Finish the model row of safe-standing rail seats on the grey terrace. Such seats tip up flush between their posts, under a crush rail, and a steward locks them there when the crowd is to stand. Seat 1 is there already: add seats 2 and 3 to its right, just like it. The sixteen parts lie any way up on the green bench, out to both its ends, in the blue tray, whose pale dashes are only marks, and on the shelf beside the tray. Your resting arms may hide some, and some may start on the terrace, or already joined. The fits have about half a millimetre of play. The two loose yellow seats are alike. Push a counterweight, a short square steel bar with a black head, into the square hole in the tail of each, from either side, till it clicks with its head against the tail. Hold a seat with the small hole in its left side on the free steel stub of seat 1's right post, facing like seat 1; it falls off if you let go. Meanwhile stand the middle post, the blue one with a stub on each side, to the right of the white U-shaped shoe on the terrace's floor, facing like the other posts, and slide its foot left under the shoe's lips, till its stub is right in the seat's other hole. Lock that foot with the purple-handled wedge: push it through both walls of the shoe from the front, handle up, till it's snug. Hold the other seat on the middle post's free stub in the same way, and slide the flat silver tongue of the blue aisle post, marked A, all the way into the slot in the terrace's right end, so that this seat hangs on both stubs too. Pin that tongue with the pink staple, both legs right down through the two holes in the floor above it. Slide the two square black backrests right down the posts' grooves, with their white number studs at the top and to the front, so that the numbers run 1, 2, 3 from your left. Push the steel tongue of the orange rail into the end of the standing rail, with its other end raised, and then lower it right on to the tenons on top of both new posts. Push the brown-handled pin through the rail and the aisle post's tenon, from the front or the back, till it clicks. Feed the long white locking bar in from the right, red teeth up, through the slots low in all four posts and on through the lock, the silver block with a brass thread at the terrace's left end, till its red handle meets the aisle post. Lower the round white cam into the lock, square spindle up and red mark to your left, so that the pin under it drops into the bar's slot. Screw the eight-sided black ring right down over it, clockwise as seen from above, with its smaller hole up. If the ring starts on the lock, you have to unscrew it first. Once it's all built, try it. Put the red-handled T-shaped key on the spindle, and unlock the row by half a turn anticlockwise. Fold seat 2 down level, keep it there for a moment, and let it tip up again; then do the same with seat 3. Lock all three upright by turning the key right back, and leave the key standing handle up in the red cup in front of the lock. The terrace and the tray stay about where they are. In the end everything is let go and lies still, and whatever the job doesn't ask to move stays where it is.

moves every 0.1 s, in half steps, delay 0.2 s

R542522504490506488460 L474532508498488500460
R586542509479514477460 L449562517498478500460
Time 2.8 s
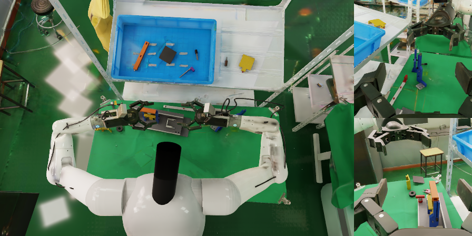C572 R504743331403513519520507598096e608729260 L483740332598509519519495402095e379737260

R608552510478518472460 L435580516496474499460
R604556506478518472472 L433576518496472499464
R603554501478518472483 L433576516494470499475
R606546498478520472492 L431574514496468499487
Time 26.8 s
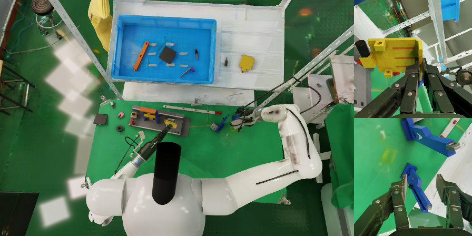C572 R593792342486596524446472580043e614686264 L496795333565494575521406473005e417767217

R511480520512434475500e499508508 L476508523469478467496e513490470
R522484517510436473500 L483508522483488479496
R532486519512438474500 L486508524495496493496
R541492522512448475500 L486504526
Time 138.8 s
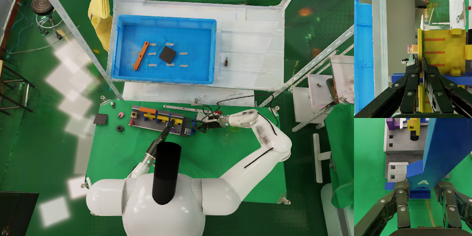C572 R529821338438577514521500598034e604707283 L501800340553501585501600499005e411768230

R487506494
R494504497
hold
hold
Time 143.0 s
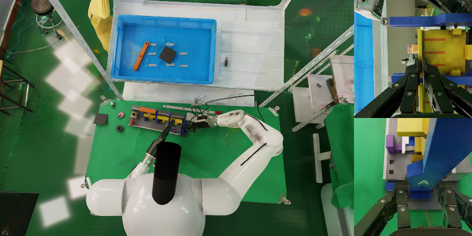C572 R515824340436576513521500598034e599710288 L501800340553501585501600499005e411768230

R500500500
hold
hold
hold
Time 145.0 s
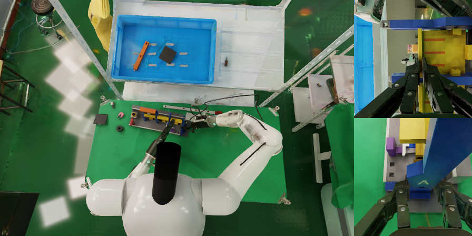C572 R513824340437576513520500598034e598710289 L501800340553501585501600499005e411768230

hold
R493500503
R489498504
R489498504
R500500500
hold
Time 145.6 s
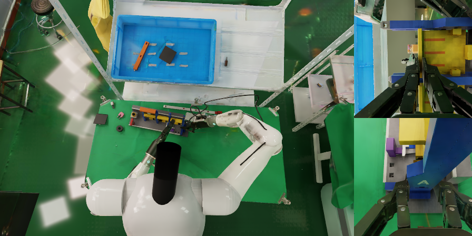C572 R513825340437576513521501598034e598710289 L501800340553501585501600499005e411768230

hold
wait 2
R498500500500500500514 L500500500500500500514
R498500500500500500509 L500500500500500500509
R500500500500500500507 L500500500500500500506
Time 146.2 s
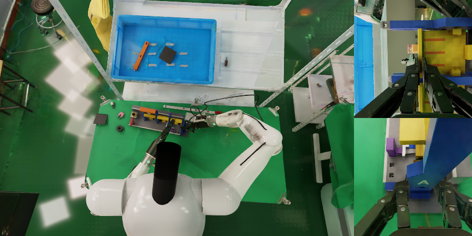C572 R513825340437576513520500598034e598710289 L501800341553501585501600499005e411768230

L502502498
L502502498
L502502498
R508498499 L497502491
R515496496 L494502485
R525494496 L489500476
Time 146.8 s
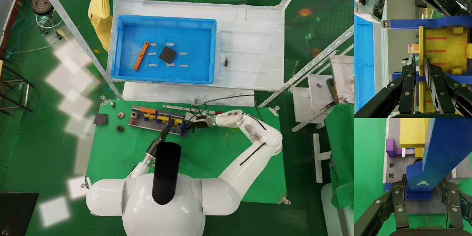C572 R513824340437576513520500598042e599710289 L500800341552500585501600499013e411768229

R527492496 L490498474
R524492500 L489500476
R514494500 L494498485
R510496501 L496498487
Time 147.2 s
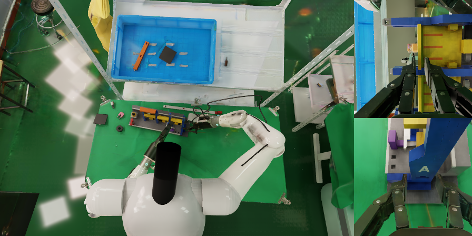C572 R518823338437576513520501598042e601709287 L497800336552501585501600499013e409766227

R512496500 L496498485
R516494498 L496500483
R516494498 L496500483
R514494500 L494500485
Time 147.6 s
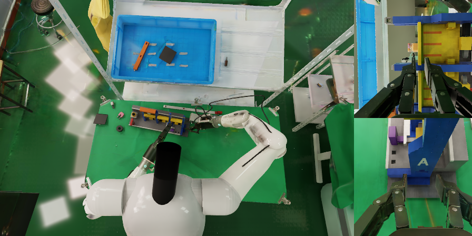C572 R520823338437576513520500598042e602709286 L496800335552501585501600499013e408766226

R510496501 L496500489
R506498503 L501500494
L503498494
L503498496
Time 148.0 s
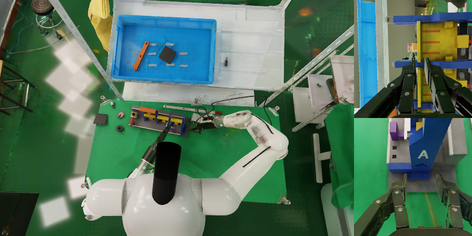C572 R522822338437576513520500598042e603708285 L495800333552501585500600499013e407765225

L503500496
L503498496
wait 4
L492500497513512518536
L485498494529522537536
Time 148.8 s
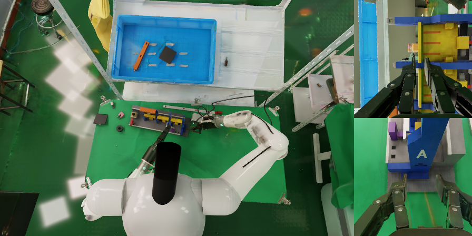C572 R523822338437576513521500598042e603708285 L495800332552500585501600499013e405764226

L474500498538526546526
L481500495538526544508
L478502497538526544500
L478502497536526544500
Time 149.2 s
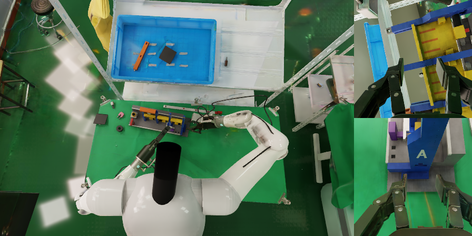C572 R523822338437576513521500598042e603708285 L492800330567499575474594524049e398760234

L476502496538526544500
L474502496538528542500
L472502496538528540500
L470502498540526540500
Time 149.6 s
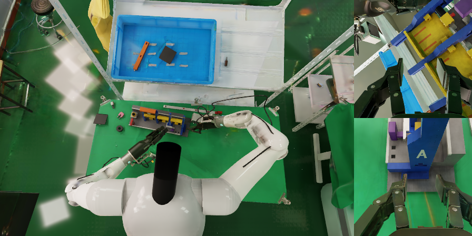C572 R523822338437576513521500598042e603708285 L488801329578503562457576549049e390755242

L468502495540528540500
L466502497540528540500
L462502498541528538500
L462504494541528538500
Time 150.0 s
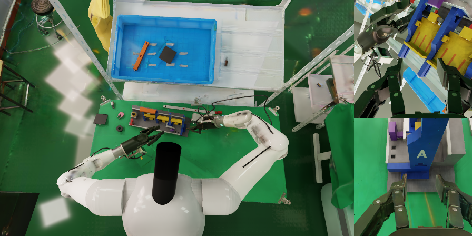C572 R523822338437576513521500598042e603708285 L482802327588513546453539579049e383746252

L458506496541530538500
L458506496541530537500
L456506497541530537500
L456508497539530536500
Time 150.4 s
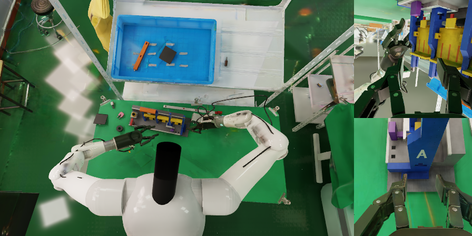C572 R523822338437576513521500598042e603708285 L474804326591526532466502594049e379738259

L455508501541532535500
L459508502541534535500
L457510504541534535500
L457510506542536533500
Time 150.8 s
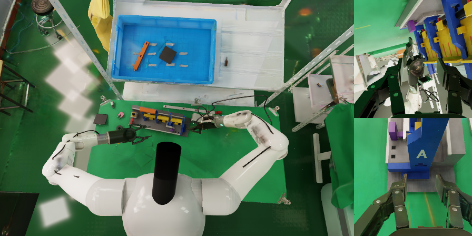C572 R523822338437576513521500598042e603708285 L465806324588542521493468594049e376730265

L456512508540536532500
L458512512540536532500
L455512514540538532500
L453514515540538530500
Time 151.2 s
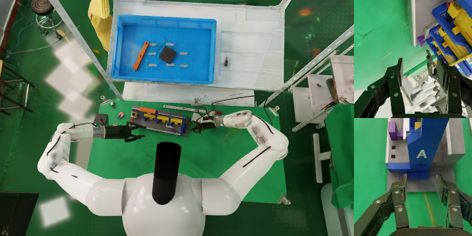C572 R523822338437576513521500598042e603708285 L456809325581557513527444579049e375724269

L453512517538540530500
L451512517538542530500
L450510521538542530500
L447512518536542532500
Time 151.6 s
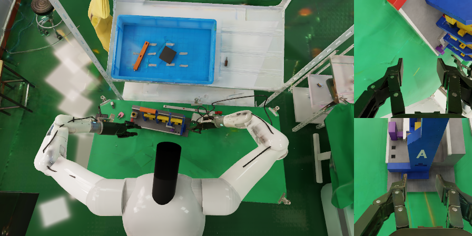C572 R523822338437576513521500598042e603708285 L447812328571569510555436553049e375719272

L440514523536542532500
L433514526534542531500
L431514528532542531500
L431512530532542531500
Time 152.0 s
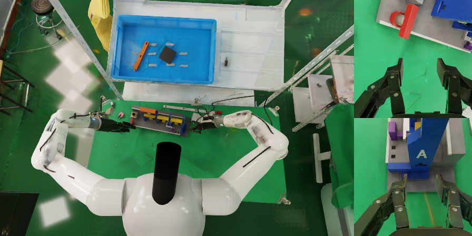C572 R523822338437576513521500598042e603708285 L435815331557582509580442515049e375714274

L430514536532542531500
L429514542532542531500
L433512553529540533500
L438512561529540533500
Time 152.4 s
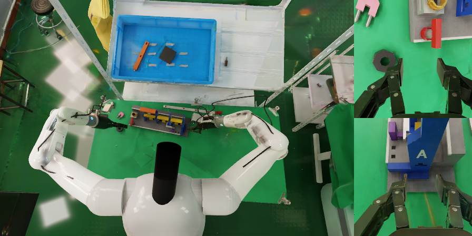C572 R523822338437576513521500598042e603708285 L421819337541590513590463476049e374712275

L461506573528536528500
L481504574525530524500
L495500560518524515500
L498500542513516510500
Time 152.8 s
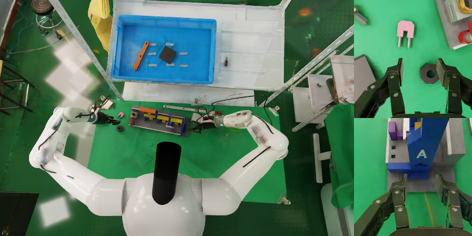C572 R523822338437576513521500598042e603708285 L409821351523594524583493445049e375711276

L498498524507506505500
L503498509
L504500503
hold
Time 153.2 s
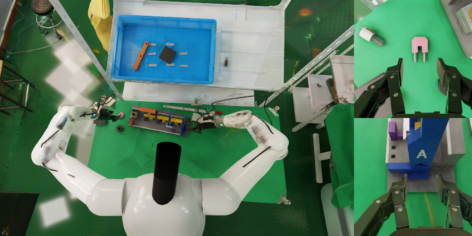C572 R523822338437576513521500598042e603708285 L408821356521594527579500439049e376712278

hold
L505518507498498500500
L510536512
L515542510498498498500
L511536508
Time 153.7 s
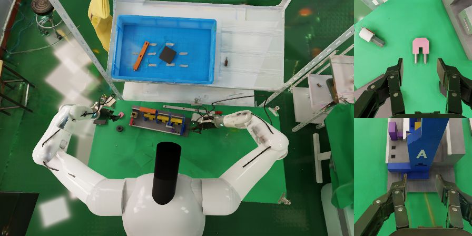C572 R523822338437576513521500598042e603708285 L409824357521594527580500440049e377712279

L509528505
L509514505
L508510503
L506512503
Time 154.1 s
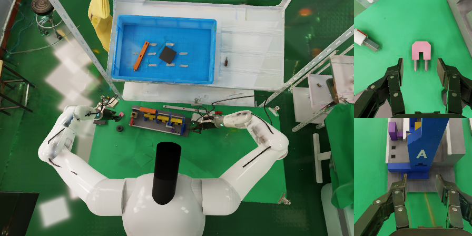C572 R523822338437576513521500598042e603708285 L410830358521594527581499441049e380716281

L506516503
L508514503
L508514503
L508514503
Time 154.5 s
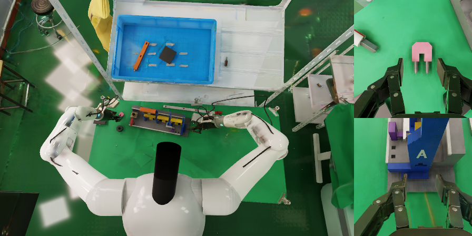C572 R523822338437576513521500598042e603708285 L410833358521594527581499441049e380717282

L506510503
L506502503
L504500503
L506498503
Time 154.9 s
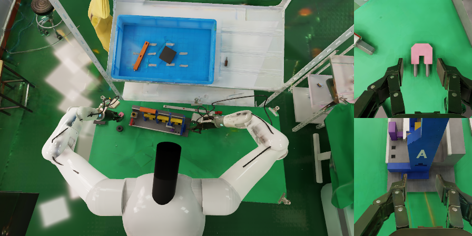C572 R523822338437576513521500598042e603708285 L410835359521594527581499441049e381719283

L506498503
L506498501
L504498501
hold
hold
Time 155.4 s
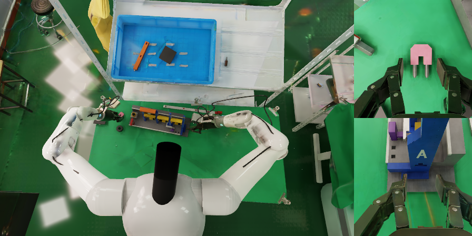C572 R523822338437576513521500598042e603708285 L411835359521594527581499441049e381719283

hold
L500500502500500500460
L500500502500500500460
L500500500500500500462
L502500500500500500471
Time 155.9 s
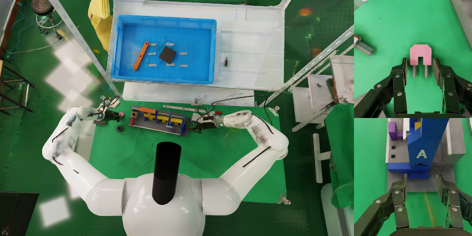C572 R523822338437576513521500598042e603708285 L411835359521594527581498441033e381719283

L500500500500500500471
L500500500500500500471
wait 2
L500492502
L500486502
L500466500
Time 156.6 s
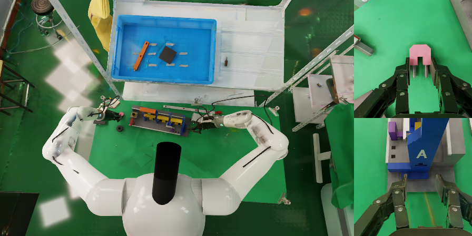C572 R523822338437576513521500598042e603708285 L411835359521594527581498441029e381718283

L498450498
L494440499
L492442497
L492466497
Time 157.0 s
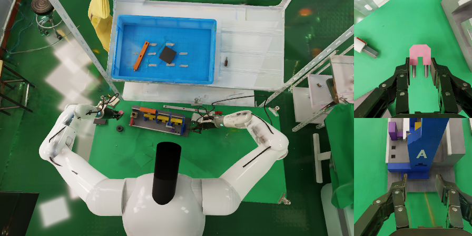C572 R523822338437576513521500598042e603708285 L412827360522594527581498441029e380715283

L494490497
L497502495
L497502495
L495502495
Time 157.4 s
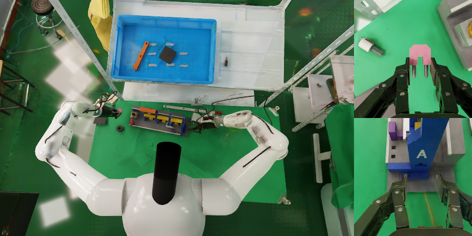C572 R523822338437576513521500598042e603708285 L412821360522594527580498441029e379712282

L496502497
hold
hold
hold
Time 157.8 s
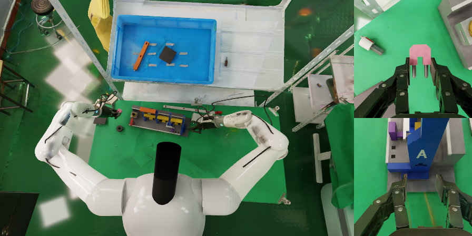C572 R523822338437576513521500598042e601708286 L411821359522594527581498441029e379712281

hold
R505492531496498497500 L509492491503504496490
R511486564495498493500 L517484484505510493490
R505456588502498488500 L521480483508512489490
R506438584506498485500 L522478485508512487490
R501418575507502493500 L523480483506510487490
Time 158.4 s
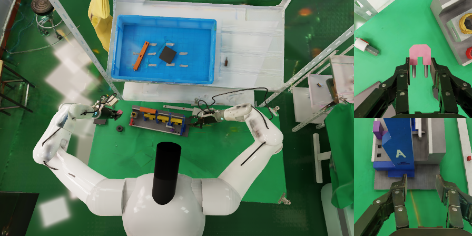C572 R525820346439579512521501598042e597707291 L413819357526593527577497437029e377711279

R491408559504508501500 L523480483508510487490
R467404529500508514500 L523480481508510487490
R444402510498504524500 L523480481508510487490
R434408494499500530500 L523480483510510487490
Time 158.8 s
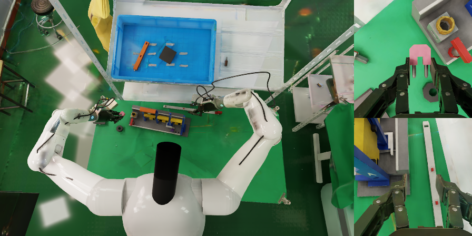C572 R524803360442580516524498597042e593697296 L418816353536589529571495429029e373712272

R426408493503498533500 L521484483510508487490
R427418489507492533500 L519484485510508489490
R429422489513486532500e505540495 L519484485510510489490
R434438494518482525500 L520484485512510490490
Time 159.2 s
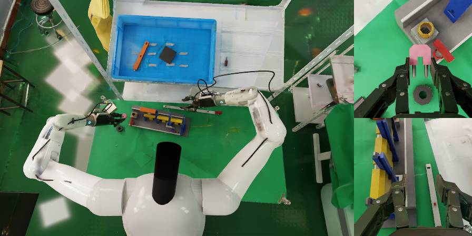C572 R508781360424563516522501598042e595698294 L423813348546583532563494423029e370712265

R440452495523480520500 L520488487512506490490
R442470495525478512500 L522488487512506490490
R446486494527476506500 L522486487512508490490
R449500492528474500500 L524486485512508490490
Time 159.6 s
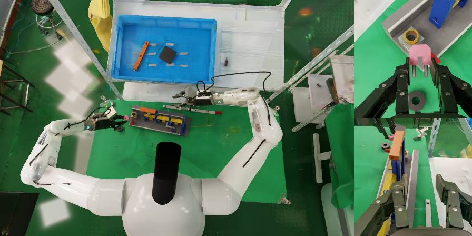C572 R496771359414549514508487599042e593704295 L427810344554577535557497418029e368713259

R453510489525476496500 L524488487512506488490
R458518486526476490500 L524488485512506488490
R464524486526474488500 L522488485512504490490
R472524484524474485500 L522486485514504490490
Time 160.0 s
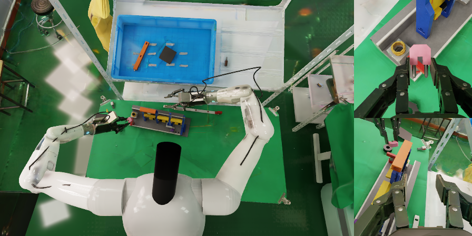C572 R487772357413549508490467594042e587706300 L433808341562569537550501414029e368714254

R477526478521474483500 L523486481514504488490
R494520459515474480500 L521486479514502488490
R509512441509474479500 L519488481512502490490
R512490419490488488500 L520486477514502490490
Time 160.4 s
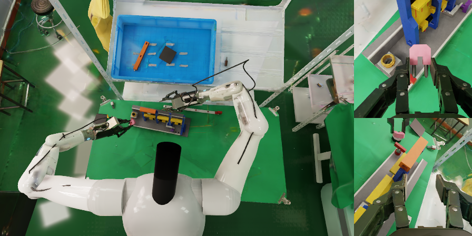C572 R483777353418557501471457585042e583704302 L437806337568561540547506412029e367715250

R507472402474502498500 L518484474516502490490
R476490407472504496500 L516488472513500492490
R443512423475502492500 L518484474514500490490
R417536447490494488500e453506529 L518484472514500490490
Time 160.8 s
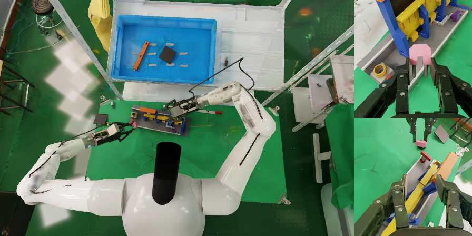C572 R482775334422562489464471589042e585698302 L442803331573551545544515412029e366715245

R409554470500490486500e431512540 L520486473513498492490
R414552483506488489500 L522486475511498492490
R425546487508488489500 L515488478511498494490
R447534492505492493500 L512490486509498495490
